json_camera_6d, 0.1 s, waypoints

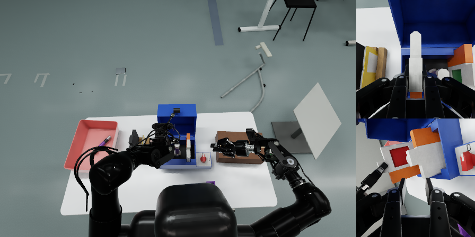R 178 144 984, -84 6 55, 44 65 61, 33. L -67 105 1009, 0 -1 100, 100 0 0, 19. Camera 1157, -1 -49 -87
{"right": {"position": [0.178, 0.144, 0.984], "rotation": [0.324, -0.754, 0.572, 0.444, 0.655, 0.612], "gripper": 0.033}, "left": {"position": [-0.067, 0.105, 1.009], "rotation": [0.004, -1.000, -0.009, 1.000, 0.004, -0.002], "gripper": 0.019}}

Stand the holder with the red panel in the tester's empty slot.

{"right": {"position": [0.177, 0.144, 0.984], "rotation": [0.327, -0.753, 0.571, 0.444, 0.656, 0.611], "gripper": 0.032}, "left": {"position": [-0.067, 0.107, 1.014], "rotation": [0.001, -1.000, -0.009, 1.000, 0.001, 0.002], "gripper": 0.000}}
